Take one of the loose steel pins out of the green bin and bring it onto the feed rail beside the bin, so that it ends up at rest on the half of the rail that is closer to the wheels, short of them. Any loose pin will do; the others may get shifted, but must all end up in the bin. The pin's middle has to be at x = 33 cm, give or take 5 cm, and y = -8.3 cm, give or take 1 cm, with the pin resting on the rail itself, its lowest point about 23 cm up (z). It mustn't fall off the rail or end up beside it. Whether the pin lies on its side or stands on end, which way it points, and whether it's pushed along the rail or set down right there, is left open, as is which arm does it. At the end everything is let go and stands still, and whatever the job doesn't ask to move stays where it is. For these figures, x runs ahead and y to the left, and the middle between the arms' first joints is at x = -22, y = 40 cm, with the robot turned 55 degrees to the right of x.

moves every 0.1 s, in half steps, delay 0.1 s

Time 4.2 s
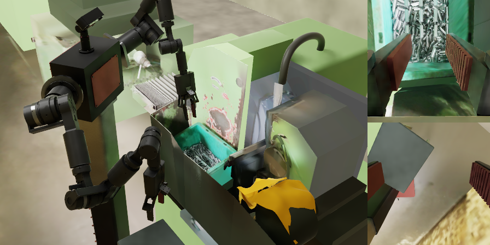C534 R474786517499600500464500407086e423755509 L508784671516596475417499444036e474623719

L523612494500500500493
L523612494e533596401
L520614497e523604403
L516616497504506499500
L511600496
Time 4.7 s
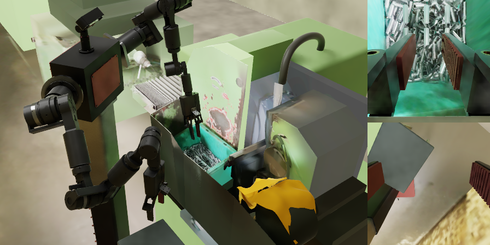C534 R474786517499600500464500407086e423755509 L515811668517595474418499443029e483645695

L508582497
L506560498
L504548499
L502530499
L500520500e490524482
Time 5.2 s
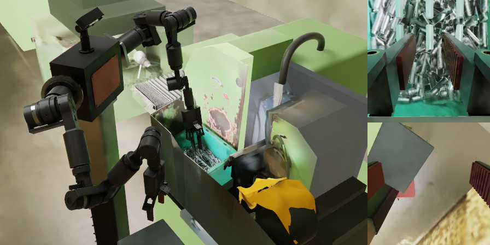C534 R474786517499600500464500407086e423755509 L516828667517595475418500443029e486662684

L502510499e487514488
hold
hold
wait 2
L502510495
L506522487
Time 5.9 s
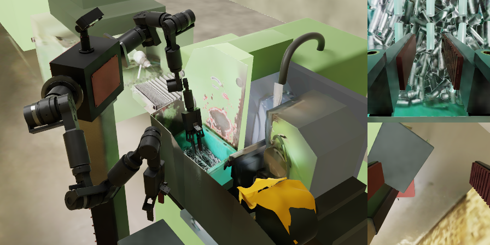C534 R474786517499600500464500407086e423755509 L517830667517595475418500443029e485665682

L504530488
L503534490
L502530495
L501522497
L500514500e487520488
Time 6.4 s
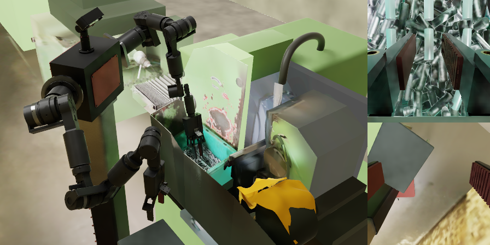C534 R474786517499600500464500407086e423755509 L518837664517595475418500443029e486672680

L499510503e486516490
L500506500499502498478
L500502500500500500478
L500500500500500500487
hold
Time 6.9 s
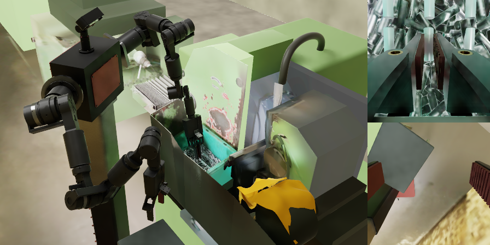C534 R474786517499600500464500407086e423755509 L518839664517595475418500443009e484674679

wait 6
L500484500
L501466497
L506440492
L509422488498498501500
L515400482496492501491
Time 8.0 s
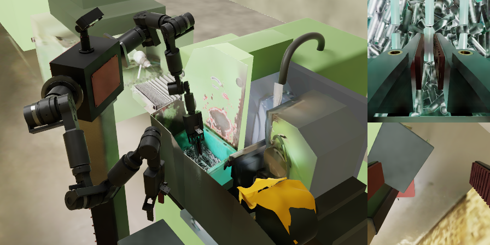C534 R474786517499600500464500407086e423755509 L519831664517595475418500443010e484666682

L519384476494488502491
L526380465492480501491
L530384460490474501491
L539392448487466505491
L546400443485458505491
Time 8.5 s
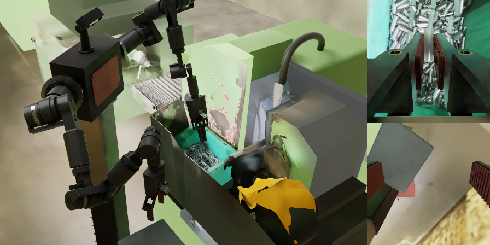C534 R474786517499600500464500407086e423755509 L524803657520594473429495429010e485643697

L551420440483454506491
L548438438483454506491
L547456441483454506491
L548466443483454506491
L551472446484452503491
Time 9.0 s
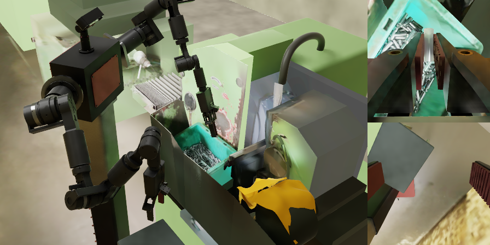C534 R474786517499600500464500407086e423755509 L537786642527591469466479408010e484636704

L552474450486452503491
L556476455490454501491e482520466
L562476459489452500491e485526465
L570480469494454496491
L573484478498454494491
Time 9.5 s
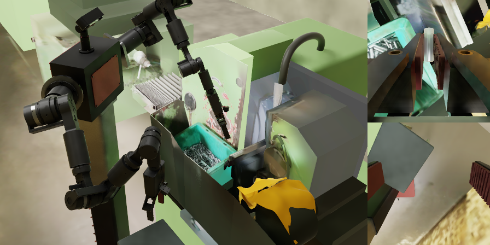C534 R474786517499600500464500407086e423755509 L552780631538589474512467406010e479642695

L583494496505454490491
L591502510510456486491
L583514513511464488491e523576462
L572522513509472490491e543572476
L555528512506482494491
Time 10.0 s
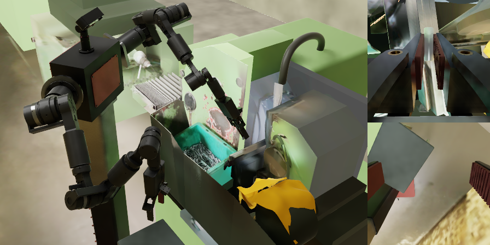C534 R474786517499600500464500407086e423755509 L573780631552585496544468416010e477657683

L539530507503490497491
L523524505
L513516502
L506508500e517506505
Le513500506
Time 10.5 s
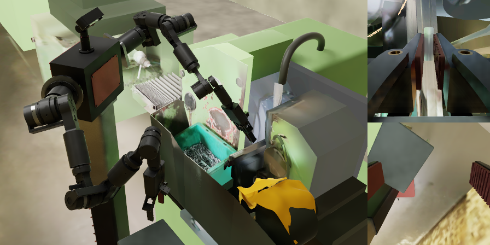C534 R474786517499600500464500407086e423755509 L581785633554584501549469419010e483667681

hold
hold
hold
L505504502
L511508507
L513512506
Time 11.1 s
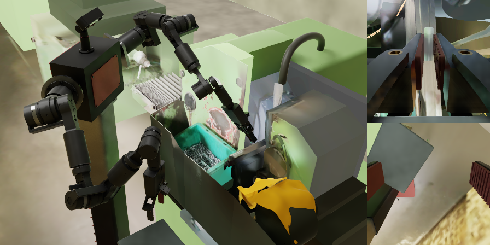C534 R474786517499600500464500407086e423755509 L581786633554584501549469419010e485667681

L512510504
L507508502
L503504501
hold
hold
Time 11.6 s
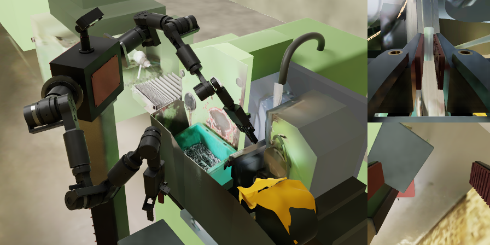C534 R474786517499600500464500407086e423755509 L583788634554584501550469419010e486668682

hold
hold
L500500500500500500514
L500500500502500499506
L500500500500500500505
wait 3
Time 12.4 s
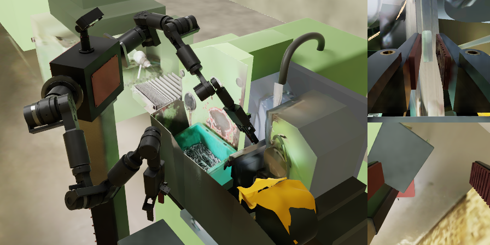C534 R474786517499600500464500407086e423755509 L583788634554584501549469419016e486668682

L497496499
L494490500
L484478497
L477470495
L466462489500500500510
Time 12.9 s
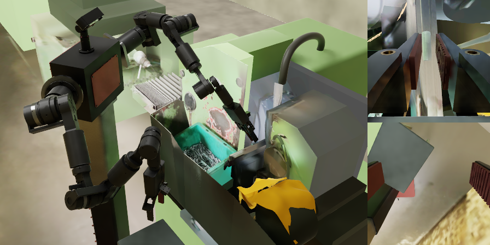C534 R474786517499600500464500407086e423755509 L582785634555584501549469419016e485666682

L456460484500500500510
L457464481500500500528
L462472482500500500522
L474484488500500500520
L485492493500500500508
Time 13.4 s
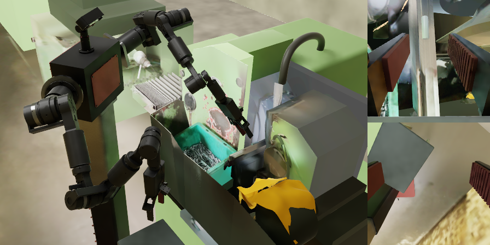C534 R474786517499600500464500407086e423755509 L573776630555584502549469419044e478660682

L493498498500500500505
Le508494506
Le508496506
hold
hold
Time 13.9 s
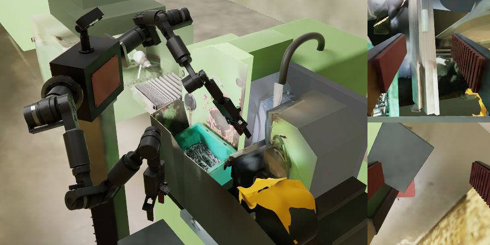C534 R474786517499600500464500407086e423755509 L571776629555584501550469419049e478659682

hold
hold
hold
hold
hold
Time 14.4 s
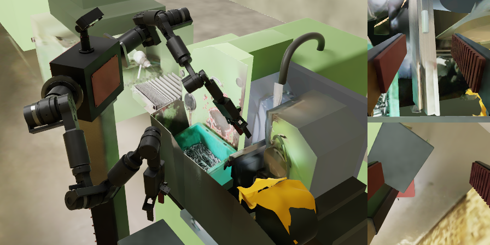C534 R474786517499600500464500407086e423755509 L571776630555584502549469419049e478659682

hold
hold
hold
hold
hold
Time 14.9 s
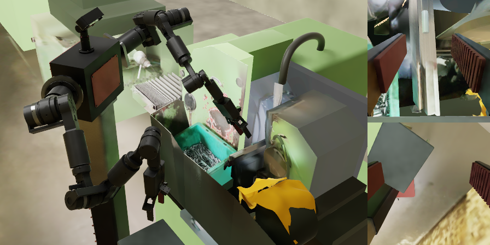C534 R474786517499600500464500407086e423755509 L571776630555584502549469419049e478659682

hold
hold
hold
hold
hold
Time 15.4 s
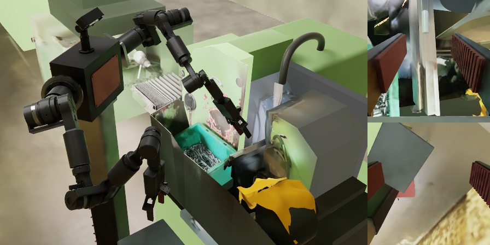C534 R474786517499600500464500407086e423755509 L571776630555584502549469419049e478659682

done
